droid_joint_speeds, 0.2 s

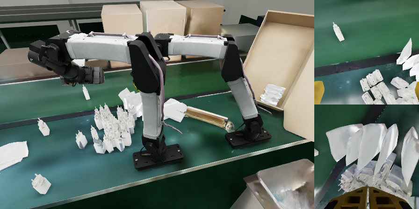R joints 63 124 123 -65 12 114, 258 234 190, 37 27 -89, -71 -54 -45, 0. L joints 60 90 88 -69 45 63, 265 442 263, 72 -14 -68, -18 -98 1, 94. Camera -361 305 613, 74 -19 -65, -24 -97 0

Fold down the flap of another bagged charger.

[-0.01, -0.32, -0.97, 0.72, -0.04, -0.08, 1.00, 0.00, 0.00, 0.00, 0.00, 0.00, 0.00, 0.00]
